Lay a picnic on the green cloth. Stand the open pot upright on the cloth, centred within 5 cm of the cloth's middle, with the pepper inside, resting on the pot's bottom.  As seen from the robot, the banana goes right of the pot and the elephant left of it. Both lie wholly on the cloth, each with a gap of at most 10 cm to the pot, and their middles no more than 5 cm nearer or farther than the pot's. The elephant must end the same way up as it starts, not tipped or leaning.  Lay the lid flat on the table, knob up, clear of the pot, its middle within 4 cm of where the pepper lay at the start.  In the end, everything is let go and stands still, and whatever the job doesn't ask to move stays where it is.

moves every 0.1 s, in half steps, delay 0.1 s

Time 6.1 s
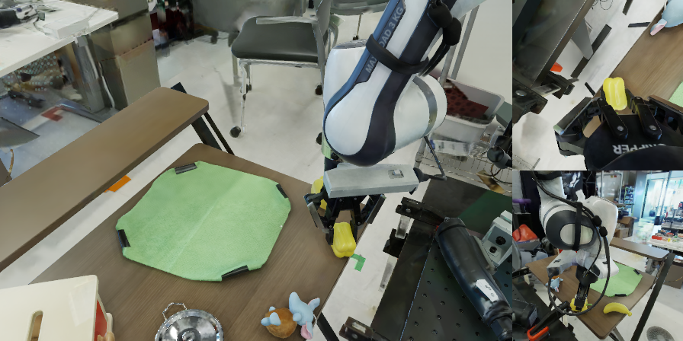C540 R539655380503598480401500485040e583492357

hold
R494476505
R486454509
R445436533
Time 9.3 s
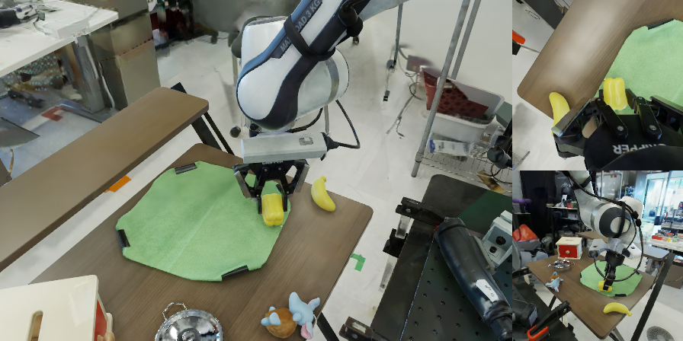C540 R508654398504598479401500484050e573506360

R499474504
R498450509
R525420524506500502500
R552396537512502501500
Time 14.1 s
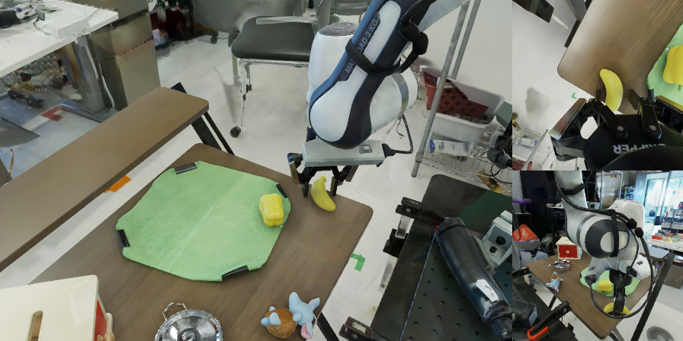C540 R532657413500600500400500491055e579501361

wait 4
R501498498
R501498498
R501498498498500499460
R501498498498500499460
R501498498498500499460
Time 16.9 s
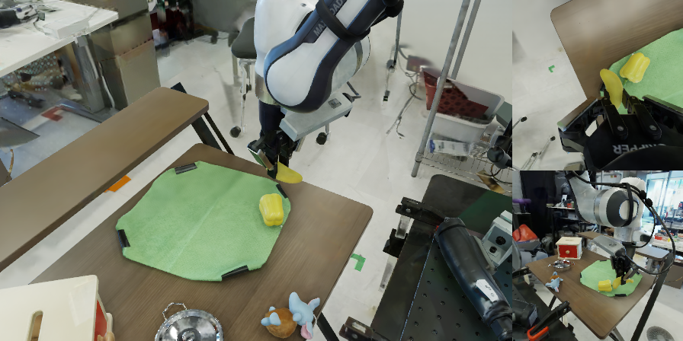C540 R509643414501600500430501429027e578500360

R394556540498412503490
R408564538499426504490
R435564533499450504490
R456562532499466504490
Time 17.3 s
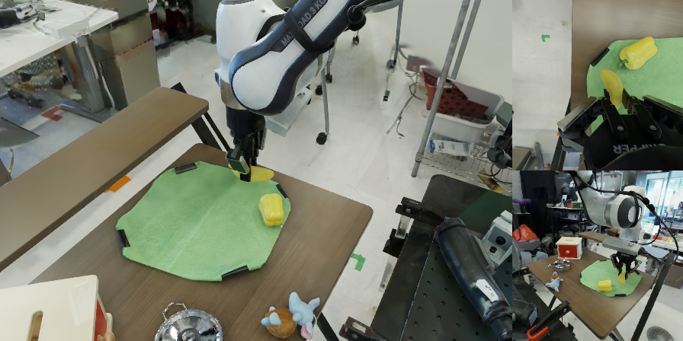C540 R496648416502600500465500406027e574511364

R472550527500480503490
R482540524500488503490
R486528519500492503490
R488518516500494503490
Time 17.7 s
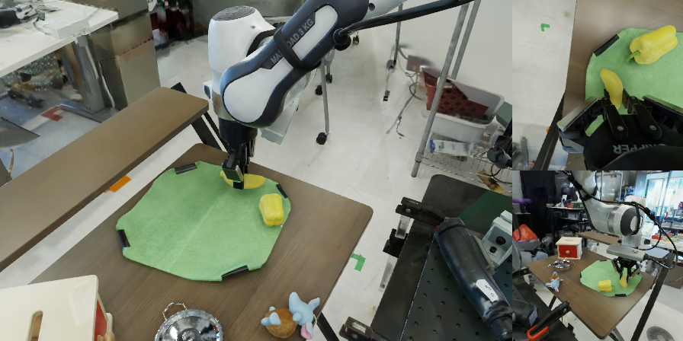C540 R493654418501600499474500403027e572518366

R489512514500494503490
R490510513500494503490
R493510512500494503490
R494510511500494503490
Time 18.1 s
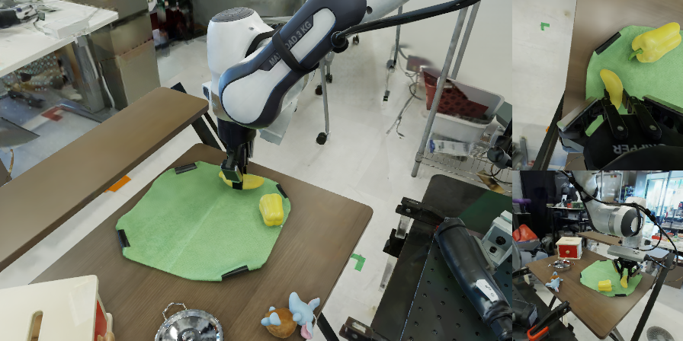C540 R492654418501600499474500403027e571520366

R496512509
R497510508
R498506506
R498502503
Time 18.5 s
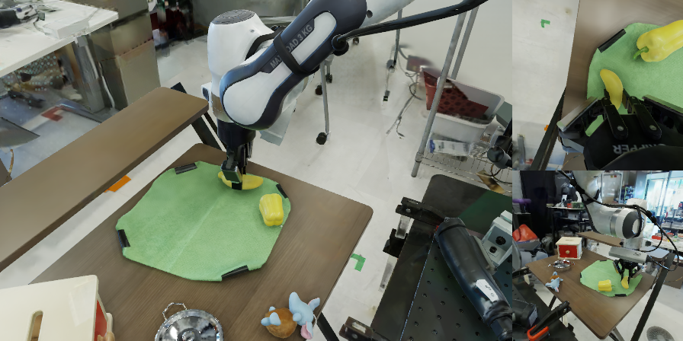C540 R492656420501600499477500403027e572521367

hold
R497496498
R500496497
hold
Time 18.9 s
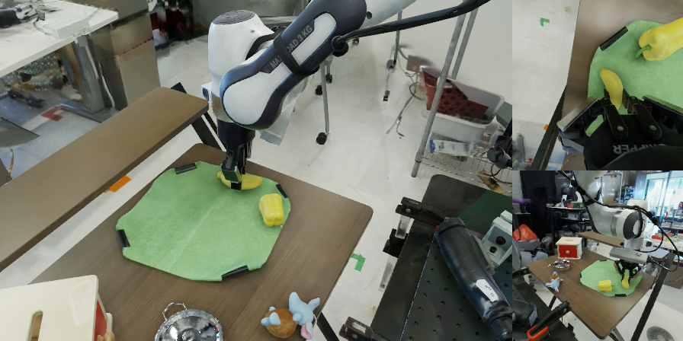C540 R491656420500600499477499403027e572522368

hold
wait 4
R503498500501500498518
R503498500501500498518
R503498500501500498518
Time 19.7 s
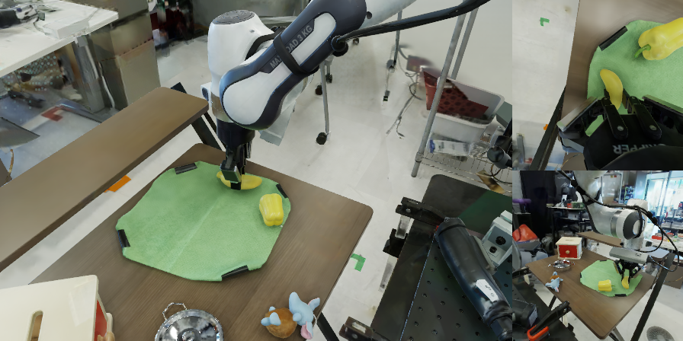C540 R491656420500600499477499403031e572522368

R501496498500500500511
R503474500
R503452500
R498426466
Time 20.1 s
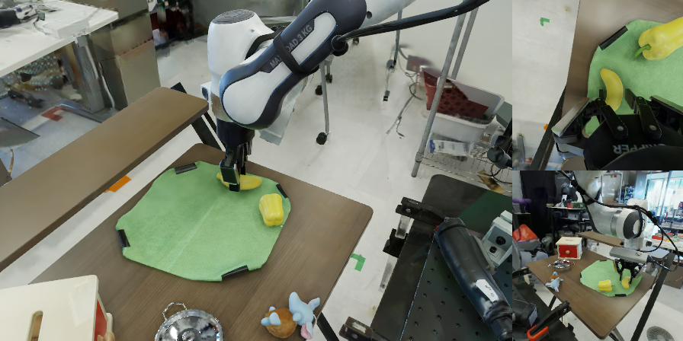C540 R491655420500600500477500403045e572521367

R498406430
R493414377
R492428341
R494448320
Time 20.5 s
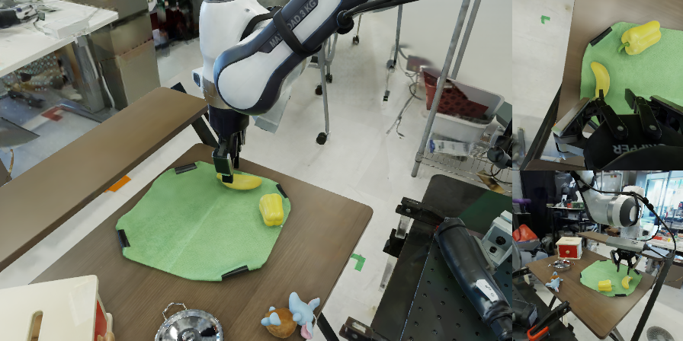C540 R487645413499600500479500402045e573513364

R494462312
R493472317
R494478322
R493480327502506501500
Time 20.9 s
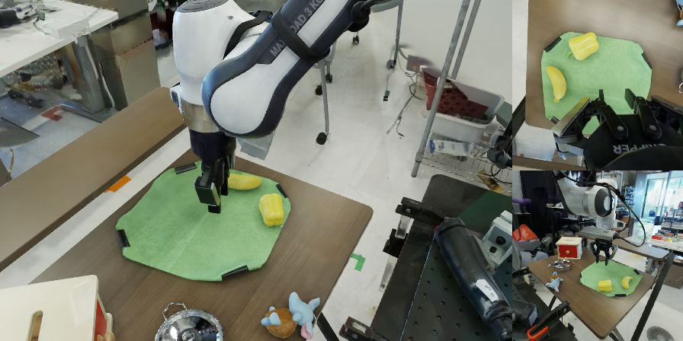C540 R484640386501600499479499402045e570502354

R491482330503506502500
R490484332503506502500
R487488332
R485492338
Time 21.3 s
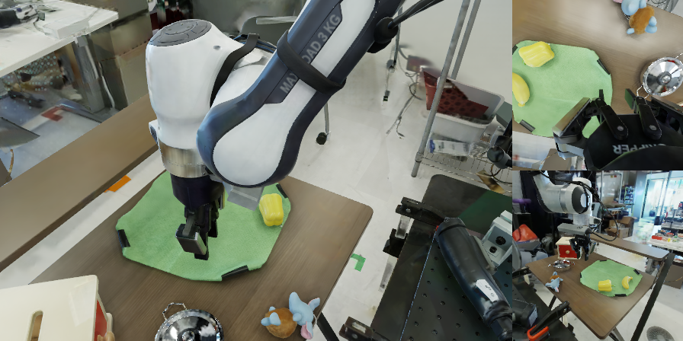C540 R481638359501600499478500402045e567496344

R483494344
R487498375
R490500404
R492502444
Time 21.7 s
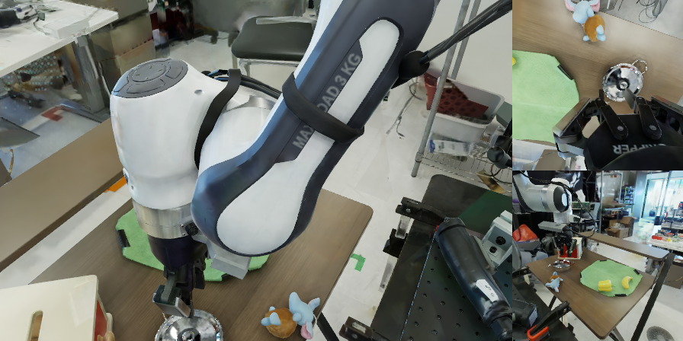C540 R478639334502600500479500402045e564494334

R495504471
R497502490
hold
hold
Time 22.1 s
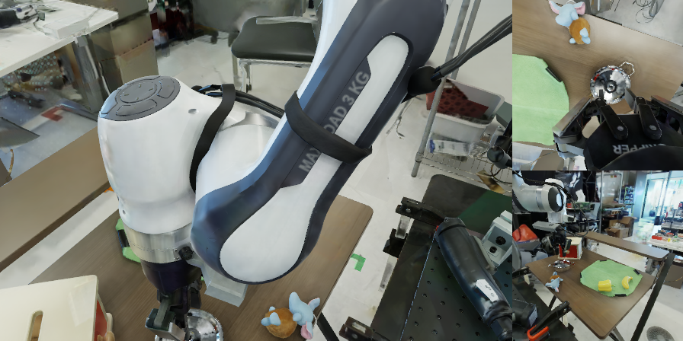C540 R478639330502600500478500402045e563494332

hold
hold
hold
hold
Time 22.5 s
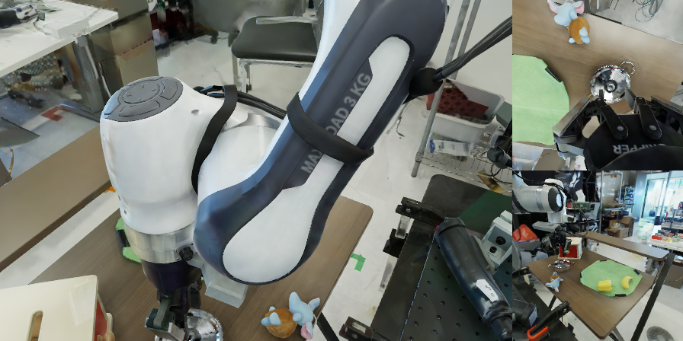C540 R477639330501600500477500403045e563494332

hold
hold
hold
hold
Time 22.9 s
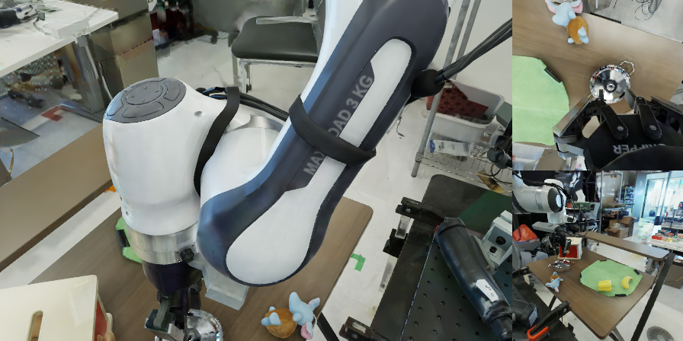C540 R477639330500600500476500403045e563495332

R497522500
R496544499
R496558499
R494568495
R491562496
R485552496
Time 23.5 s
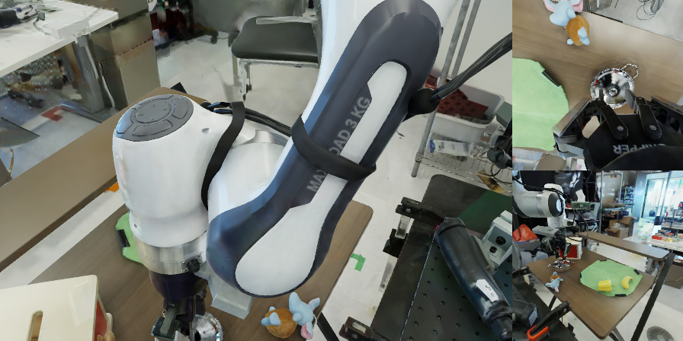C540 R479645330500600501476501403045e561497332

R480534500
R477522500
R479516502
R480514500
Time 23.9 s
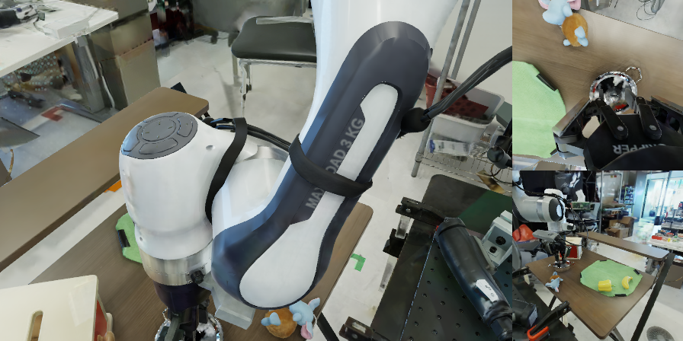C540 R479648330500600500476500403045e559499333

R482514501
R486514499
R490512500
R494508501
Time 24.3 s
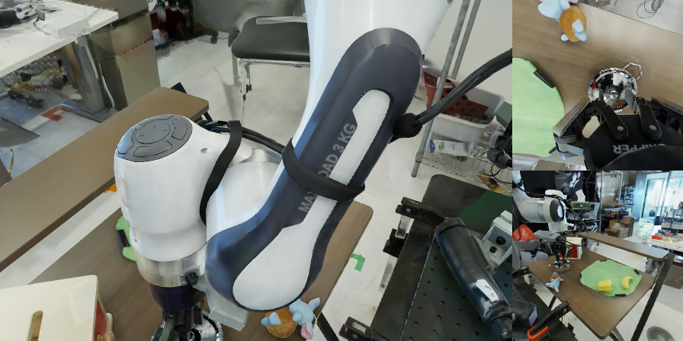C540 R477650330500600500476500403045e559501333

hold
hold
R504496501
R506496499
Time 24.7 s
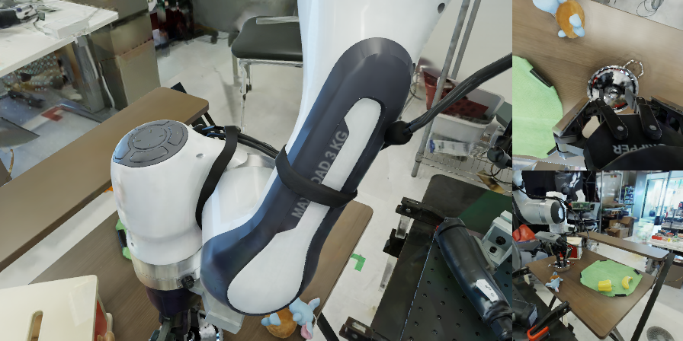C540 R476651330499600500476500403045e558502333

R507496500
R506496499
R504494501
R503494500
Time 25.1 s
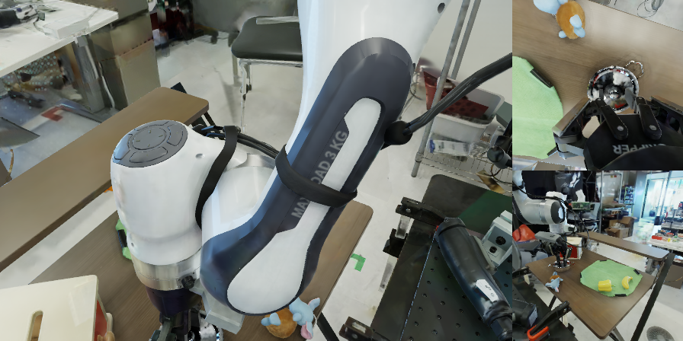C540 R476651330500600500476500403045e558502333

R503494500
R503494500
R503494500500500500460
R503494500500500500460
R503496500500500500460
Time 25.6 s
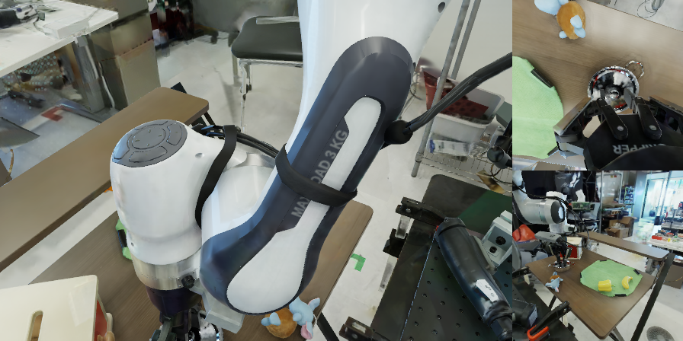C540 R476651330500600500476500403031e558502333

R504498498500500500469
R504500498498500499479
R505500496498500499482
R504500498498500499482
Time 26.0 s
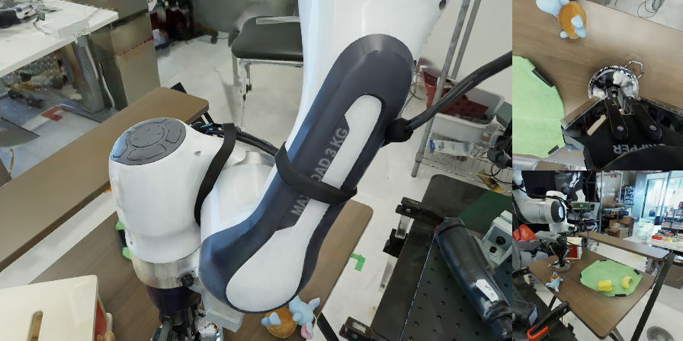C540 R476650330500600500476500403017e558502333

R502500497499500502482
R502500497
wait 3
R505480504
R510460510
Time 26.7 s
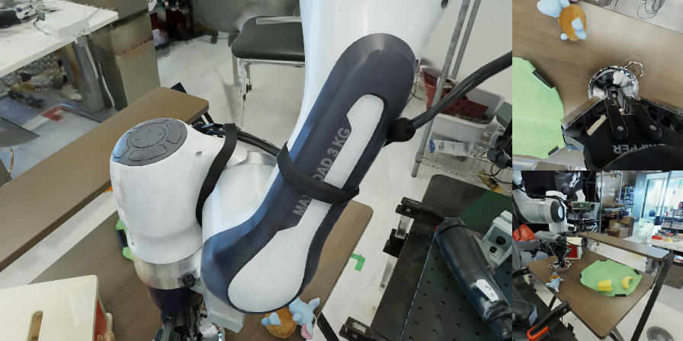C540 R477650330501600500476501403017e558501333

R540444540
R568434569
R601440599
R620450613497500500490
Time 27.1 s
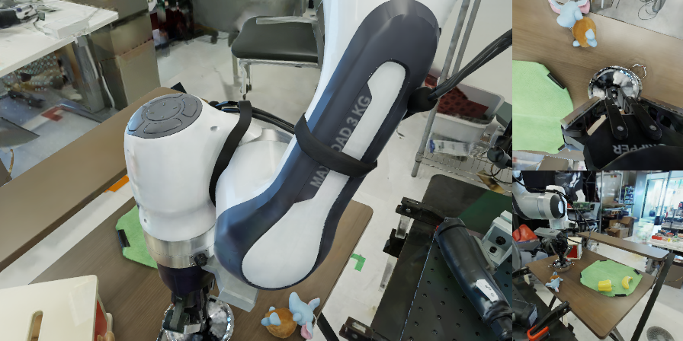C540 R482644336500600501475501403017e563496335

R629466618
R630478613
R625490610
R622498607
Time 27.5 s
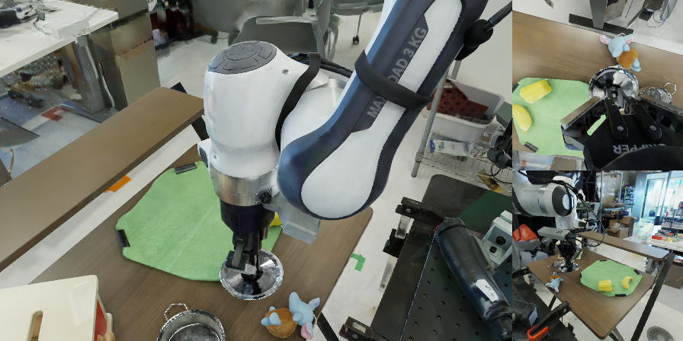C540 R501640355502600500473501404017e574487342

R616510608499498504490
R614518611
R607534611
R599548608
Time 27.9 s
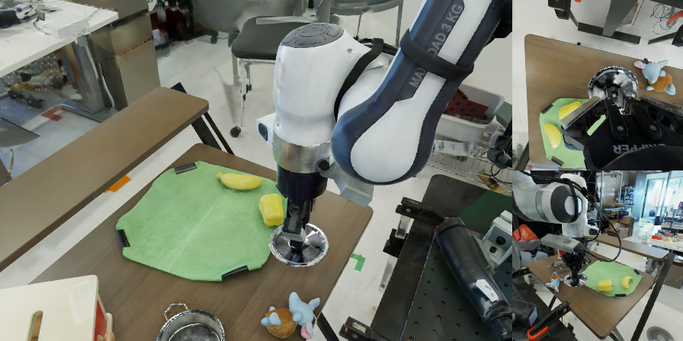C540 R521642371502600499472500404017e583485348

R572558584502496504490
R546568565
R515568539499496504490
R496564525499494504490
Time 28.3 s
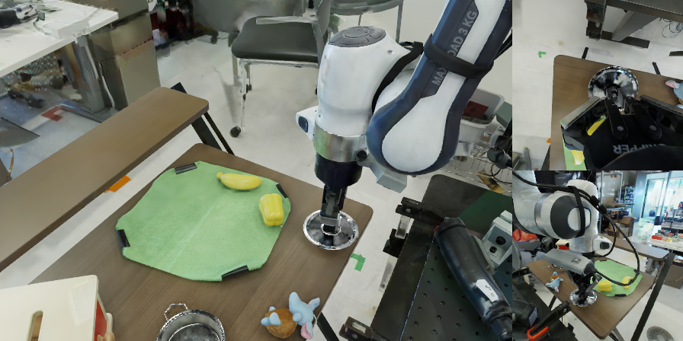C540 R536650382502600499471500404017e586488355

R484552521502494504490
R479542524502494504490
R478532526503494502490
R478524526503494502490
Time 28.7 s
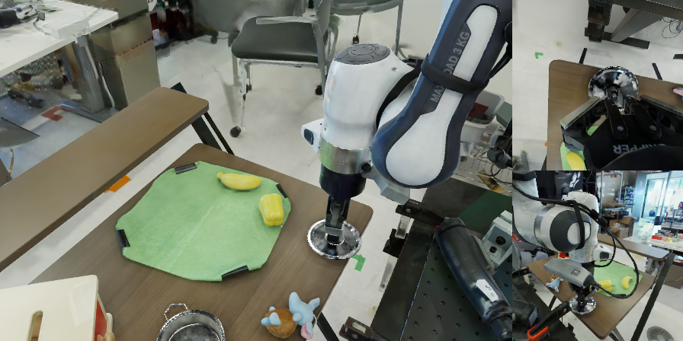C540 R536654382501600498471499404017e584491358

R478518526503494502490
R481516526503494502490
R482516524503494502490
R483516522503494502490
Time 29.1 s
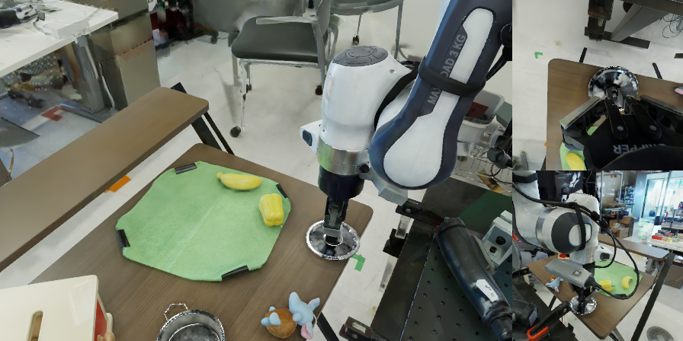C540 R536655382501600498471499404017e584492358

R484516521503496502490
R489514514
R492508507
R496502502
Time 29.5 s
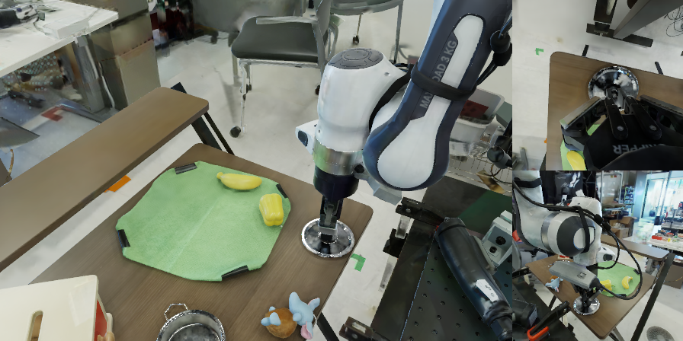C540 R534657385500600500473500404017e583494359

R500498500
R501496498
R504496498
R504496498
R504496498
R502496497
R502496497
R502496497
R502496497
R502496497500500500540
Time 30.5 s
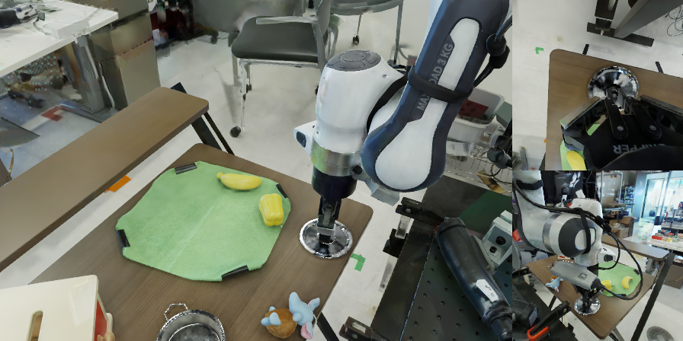C540 R533657385500600500473500404017e582495359

R502496497500500500540
R502496497500500500540
R502496497500500500540
R500474493500498500532
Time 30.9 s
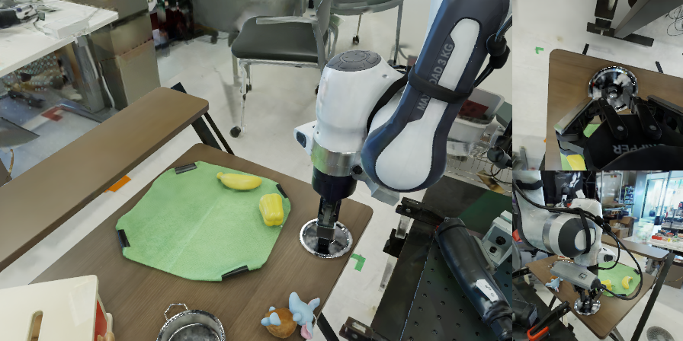C540 R533657385500600500473500404042e582494359

R499450492501498498522
R483426457504492498512
R468410423508486496500
R454414382510482493500
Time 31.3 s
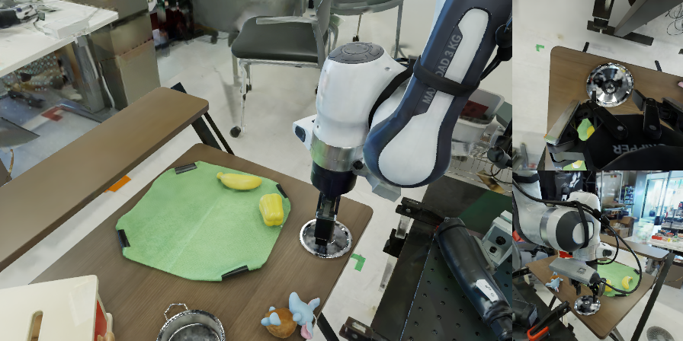C540 R531652383498600501476501403069e583491356

R445422358514480491500
R441440345516478492500
R442454348519478492500
R445468358519480494500
